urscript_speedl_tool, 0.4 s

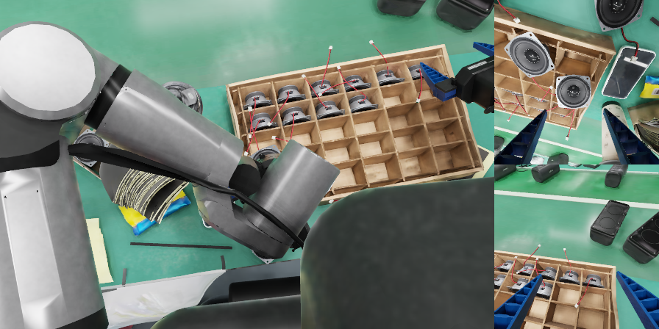R 352 647 341, -30 62 73, 93 1 38, 101. L 36 709 159, 1 95 32, -89 15 -43, 76. Camera 873, 0 97 23, 100 0 0

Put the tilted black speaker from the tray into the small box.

speedl(in_tool([0.000, 0.000, 0.000, 0.00, 0.00, 0.00]), a=5) # right
rq_move(0) # right
speedl(in_tool([-0.004, -0.012, 0.099, -0.05, -0.02, -0.05]), a=5) # left
rq_move(62) # left
